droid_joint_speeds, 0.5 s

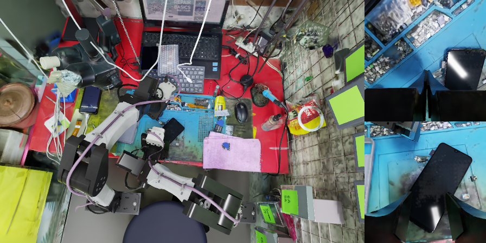R joints 69 108 62 -23 60 66, 253 68 44, 87 -14 -47, -15 -99 1, 53. L joints -17 105 69 -29 16 15, 366 75 41, 32 -39 -87, -61 -78 12, 0. Camera 79 -26 885, 29 1 -96, 7 -100 1

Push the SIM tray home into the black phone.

[0.02, 0.04, -0.09, 0.09, 0.01, 0.04, 0.40, -0.03, 0.05, -0.08, 0.12, -0.02, -0.01, 1.00]
